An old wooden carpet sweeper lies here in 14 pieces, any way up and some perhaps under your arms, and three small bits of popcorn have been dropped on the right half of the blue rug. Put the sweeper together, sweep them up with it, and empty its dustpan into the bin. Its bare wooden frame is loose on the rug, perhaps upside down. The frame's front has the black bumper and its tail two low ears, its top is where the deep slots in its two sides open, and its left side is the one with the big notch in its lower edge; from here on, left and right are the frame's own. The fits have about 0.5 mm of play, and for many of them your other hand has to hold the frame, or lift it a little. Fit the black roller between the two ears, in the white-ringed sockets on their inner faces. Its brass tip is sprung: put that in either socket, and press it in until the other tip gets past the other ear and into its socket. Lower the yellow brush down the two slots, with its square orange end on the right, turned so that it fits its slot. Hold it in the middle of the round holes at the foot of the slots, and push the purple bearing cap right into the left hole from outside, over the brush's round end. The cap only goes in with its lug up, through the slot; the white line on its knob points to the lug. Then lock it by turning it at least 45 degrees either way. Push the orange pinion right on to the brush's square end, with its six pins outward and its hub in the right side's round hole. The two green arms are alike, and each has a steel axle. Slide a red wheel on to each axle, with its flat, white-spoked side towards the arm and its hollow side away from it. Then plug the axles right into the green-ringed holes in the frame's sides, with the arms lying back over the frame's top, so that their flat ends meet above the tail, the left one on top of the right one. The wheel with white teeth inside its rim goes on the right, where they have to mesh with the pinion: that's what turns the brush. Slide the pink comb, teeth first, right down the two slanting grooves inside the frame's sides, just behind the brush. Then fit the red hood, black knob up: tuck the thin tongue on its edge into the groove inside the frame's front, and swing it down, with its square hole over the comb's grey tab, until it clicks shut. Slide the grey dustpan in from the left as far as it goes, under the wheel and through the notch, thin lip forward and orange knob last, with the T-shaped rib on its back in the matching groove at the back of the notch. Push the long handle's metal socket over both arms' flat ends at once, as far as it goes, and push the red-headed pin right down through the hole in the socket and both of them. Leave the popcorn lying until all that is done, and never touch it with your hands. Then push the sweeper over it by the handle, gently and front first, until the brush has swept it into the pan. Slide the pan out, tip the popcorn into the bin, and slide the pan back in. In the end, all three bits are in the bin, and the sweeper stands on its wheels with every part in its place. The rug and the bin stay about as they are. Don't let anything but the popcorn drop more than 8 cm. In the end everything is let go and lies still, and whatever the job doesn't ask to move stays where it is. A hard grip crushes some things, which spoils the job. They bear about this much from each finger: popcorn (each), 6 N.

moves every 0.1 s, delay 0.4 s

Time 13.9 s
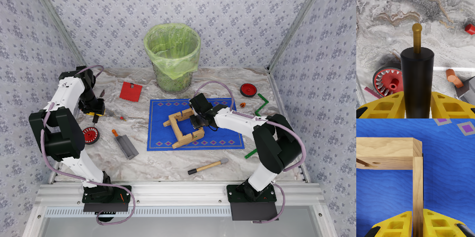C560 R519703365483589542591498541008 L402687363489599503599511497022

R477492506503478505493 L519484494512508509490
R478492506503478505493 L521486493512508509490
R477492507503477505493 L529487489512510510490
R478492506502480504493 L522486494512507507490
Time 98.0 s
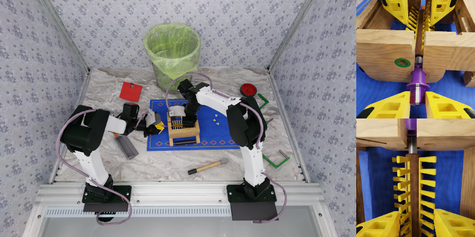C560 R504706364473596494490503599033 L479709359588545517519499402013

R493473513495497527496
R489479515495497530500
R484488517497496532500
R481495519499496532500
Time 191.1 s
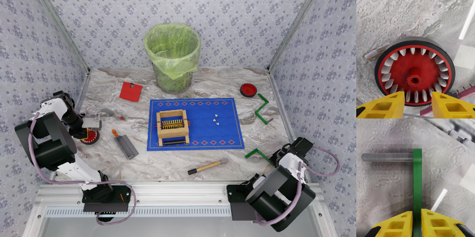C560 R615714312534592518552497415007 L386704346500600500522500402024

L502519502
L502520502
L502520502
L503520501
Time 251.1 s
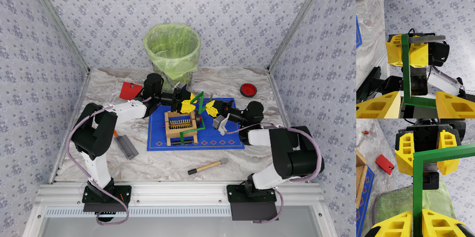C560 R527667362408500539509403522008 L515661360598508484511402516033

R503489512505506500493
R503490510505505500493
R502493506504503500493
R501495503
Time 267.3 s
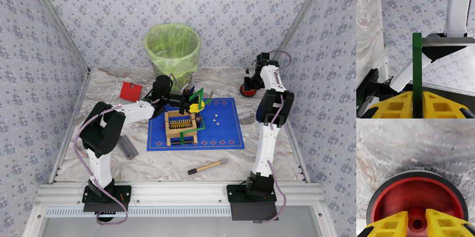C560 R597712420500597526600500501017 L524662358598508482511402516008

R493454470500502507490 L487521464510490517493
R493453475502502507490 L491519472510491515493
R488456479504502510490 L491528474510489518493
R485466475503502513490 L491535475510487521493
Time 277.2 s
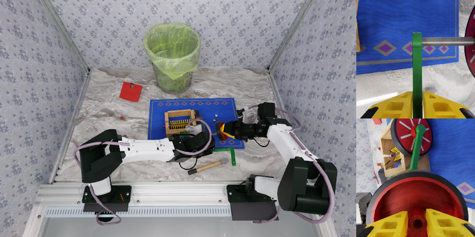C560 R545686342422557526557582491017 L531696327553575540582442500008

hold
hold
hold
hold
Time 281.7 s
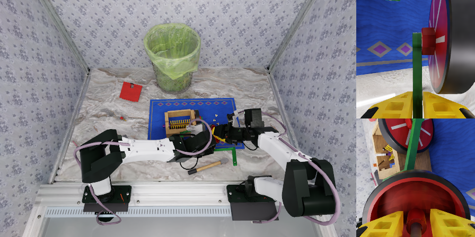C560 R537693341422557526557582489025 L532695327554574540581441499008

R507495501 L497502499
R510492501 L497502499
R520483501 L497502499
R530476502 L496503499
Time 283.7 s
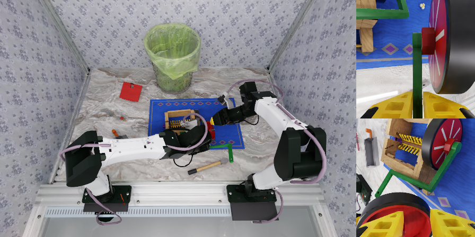C560 R535682351427568503564567536025 L524684327551576540582443502008

R490501511509487492500 L471486494492505505493
R488501513510484491500 L469491494491506506493
R484501518512480490500 L465491496490506507493
R484502518513478489500 L463487496489506507493
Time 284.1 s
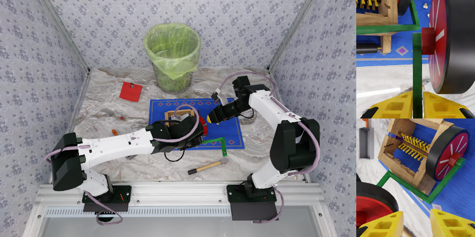C560 R531682354431572499562561550025 L515675329548579539584445507008

R486504517513478488504 L463487496489507506493
R486504516513477488500 L462491496488507506493
R486505516513477488500 L461496495487507507493
R486506517513477488500 L461498494487507508493
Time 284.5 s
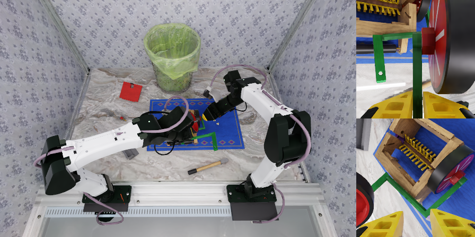C560 R526682358436577494556551565025 L505671330544583534586450511008

R487507516513478488500 L463500495487508507493
R487507516513478487500 L463502496486508507493
R488507516512478487500 L462504497486508506493
R487508517512477487500 L463505497485508506493
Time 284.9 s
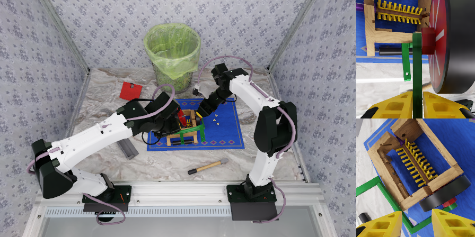C560 R520682364446584491542536583028 L493666334538588529589456516008

R488510517512477487500 L466512498484508506493
R489511516512477487500 L469518499483508506493
R489514515512478487500 L472524500482508507493
R489516516512478487500 L473527501482508507493
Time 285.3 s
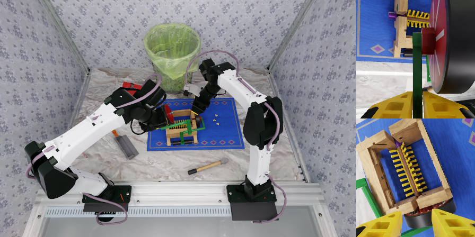C560 R514683369457590491525521594028 L480665338532592522591464520008

R493517512509484489500 L477531503483508505493
R497517509506490492500 L480536505483507504493
R501515506504494494500 L483541506483507503493
R502511506504497496500 L491533500485506502493
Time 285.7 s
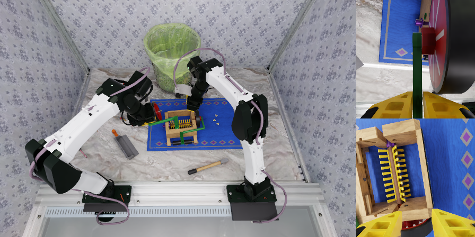C560 R508686374467594493503508600028 L468667342525596513594473522008

R500514505503498496500 L497537499487506500493
R498518505502499497500 L502540500489505499493
R497520504502500498500 L502545502489504500493
R498519504 L508546501489504501493
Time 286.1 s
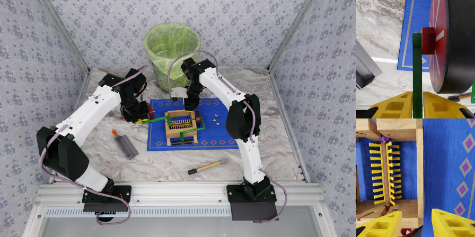C560 R506689376474596495492503600028 L460675348518598504596482523008

R498515505 L513541500490505501493
R498510507503501499500 L512531496492505501493
R498508506503501498500 L513527494492506502493
R498509506 L514524493493506502493
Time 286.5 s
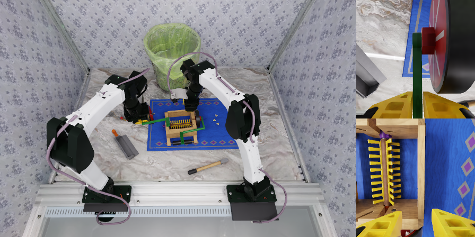C560 R506691376475597495490503599028 L458683351515599498597486522008

R498509505 L514523493493505503493
R499508504 L510519494494504502493
R500507502 L509516496494503502493
R500505502 L509515496494503502493
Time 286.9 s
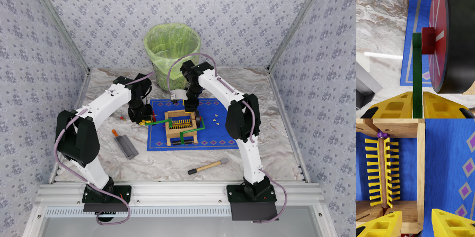C560 R506692376475597495490502599028 L461689353514599495597488520008

R500502501 L510517496494503502493
L510519493493503503493
L510518493493503503493
L507516493494502502493
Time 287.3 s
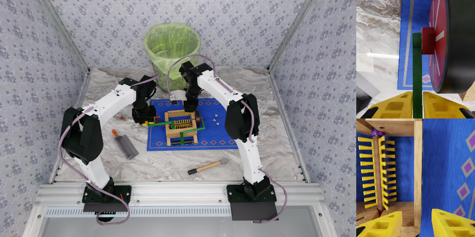C560 R506694377477597497490501599028 L463692353512599495598489517008

L505514492494501502493
L503513492494501501493
L503513491493501501493
L503513491493501501493
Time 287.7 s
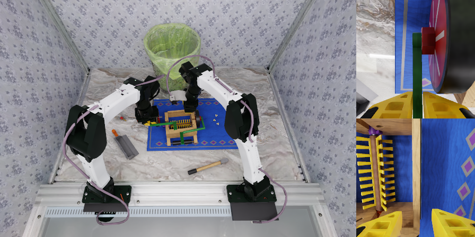C560 R506695377477597497491501600028 L465694354509599494599491515008

L503513491493501501493
L503511491494501501493
L503506492495500500493
L501502494497500500493
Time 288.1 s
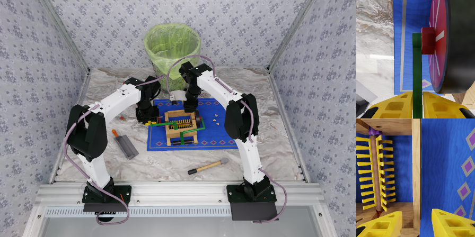C560 R506695377477597497491501600028 L466694355509599495599492514008

L500501495
L500501495
L500501495
L500501495
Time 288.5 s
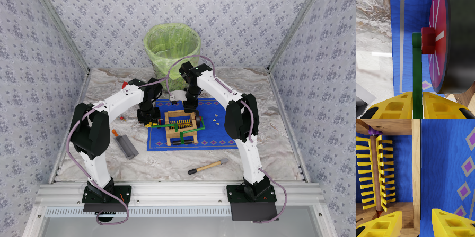C560 R506695377477597497491501600028 L466697354507599491599494514008

L499501495
L499501496
L499501497
L499501498
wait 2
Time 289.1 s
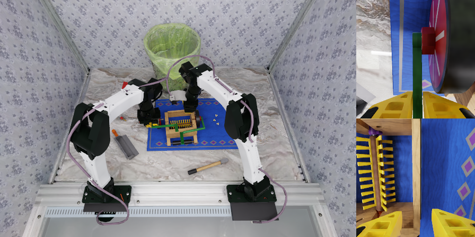C560 R506695377477597497491501600028 L466697353508599490599494514008

hold
R499506500500499501500
R498511500499499502500
R498515499
R499517497
R499517495497499501500
R499517495
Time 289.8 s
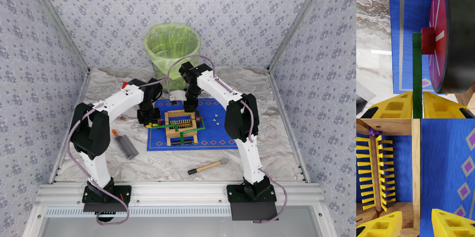C560 R506695377477597498491500600028 L466697353508599490599494514008

R499518495497499501500
R498517495497499501500
R498514495497499501500
R498514495497499501500
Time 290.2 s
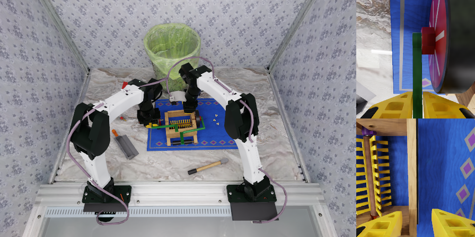C560 R505697378477597498491499600028 L466697353508599490599494514008

R498516494497499501500
R499515493496499501495
R499513493496499500495
R499510494496499501500
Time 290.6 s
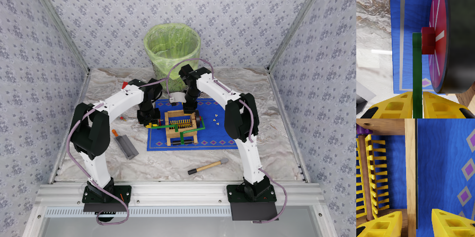C560 R505699378476597499491499600028 L466697353508599489599494514008

R499510494496499501500
R499509494496499501500
R500509494497499501500
R500509495497500500494
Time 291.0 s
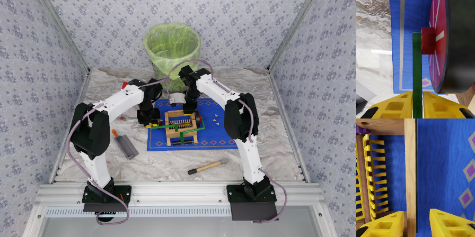C560 R505701378476597499491499600024 L466697353508599489599494514008

R501506496498500500494
R500502498
hold
hold
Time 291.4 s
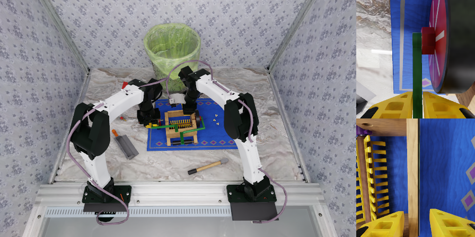C560 R505702377476597497491500600023 L466697353508599489599494514008

hold
R500498500500500500481
R500498500500500500481
R500498500500500500493
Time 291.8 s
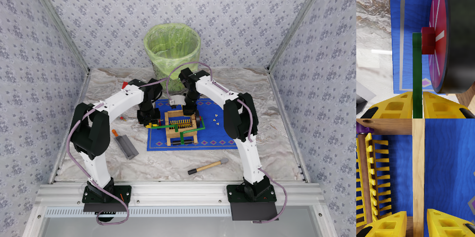C560 R505704377476597496490502600019 L466697353508599489599494514008

R500498501500500500493
R500498501500500500493
hold
hold
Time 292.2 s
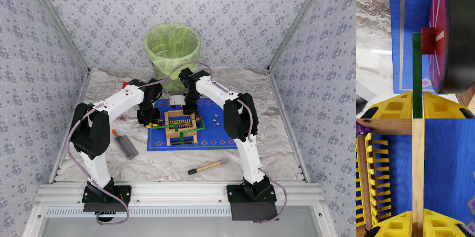C560 R504704377475597496490502600008 L466697353508599489599494514008

hold
hold
R500498501
hold
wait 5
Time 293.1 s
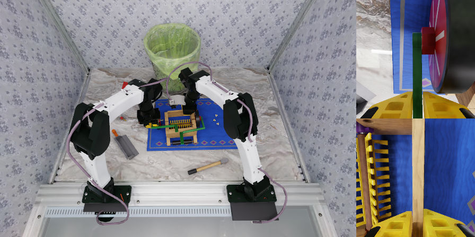C560 R504704377475597496490502600008 L466697353508599489599494514008

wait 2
R502499502498500500493
R504500504496501500493
R504500503496501500493
R504500501494501500493
R505501499491501500493
R505502500489501500493
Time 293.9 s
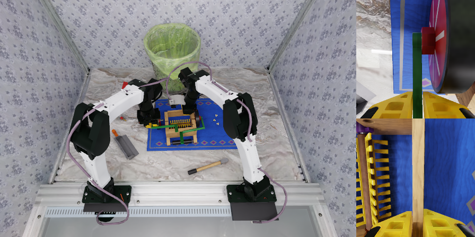C560 R504704377476597496490502599008 L466697353508599489599494514008

R506502498488502500493
R507502495488502500493
R507502493487502500493
R507502492489501500493
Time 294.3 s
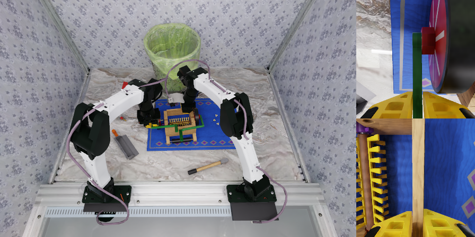C560 R503704380476597493489505599008 L466697353508599489599494514008

R507502491491501500493
R507502490493501500493
R507502490493501500493
R507502490493501500493
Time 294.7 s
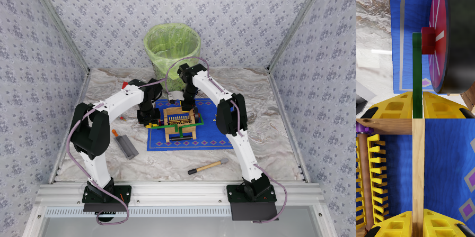C560 R503704382476596487490511599008 L466697353508599489599494514008

R507502491493501500493
R507502491493501499493
R505502492495501499493
R502502493496501499493
R501502495
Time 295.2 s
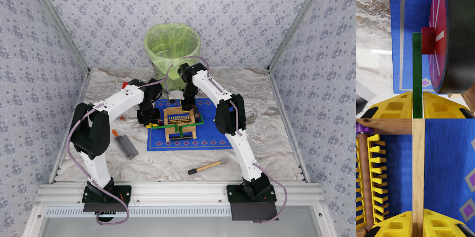C560 R503704381475596485490513599008 L466697353508599489599494514008

R500501497
R499501497
R499501497
R499501498
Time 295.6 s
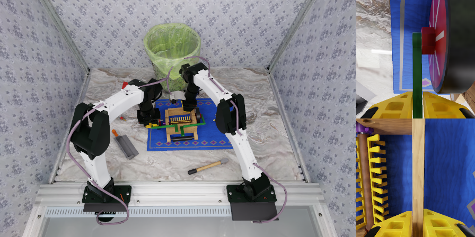C560 R505704380476595481490517598008 L466697353508599489599494514008

R499501498
R499501498
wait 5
L502499501500501501493
L503499502501501502493
L505498503501502503493
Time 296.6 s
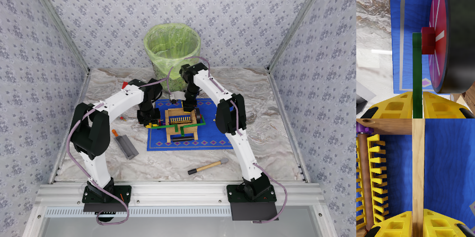C560 R505704380476595480491518598008 L466697353508599489599494514008

L506497504502503504493
L507496505502503504493
L507496506503503504493
L506496505502502503493
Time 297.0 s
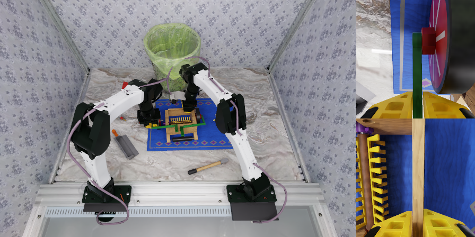C560 R505704380476595480491518598008 L466697352507599489599494514008

L504496504502501502493
L502496504
L501496503
L501496503
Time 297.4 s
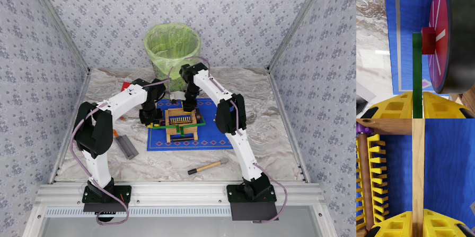C560 R505704380476595480491518598008 L468697353504599489599497511008

L501497503
L501496503
L501497503
L500498502
hold
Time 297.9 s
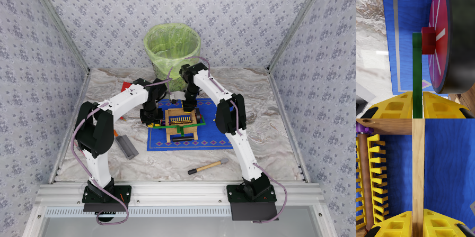C560 R505704380476595480491518598008 L468697353503599490599498510008

hold
hold
L499499501
L497499502
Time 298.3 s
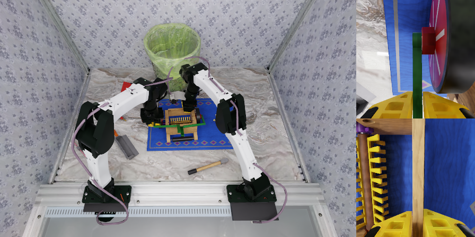C560 R505704380476595480491518598008 L469697354502600491599499510008

L497499503
L496499503
L495500503500500501493
L495500503
L495500502
L496500502
L496501501
L496500501
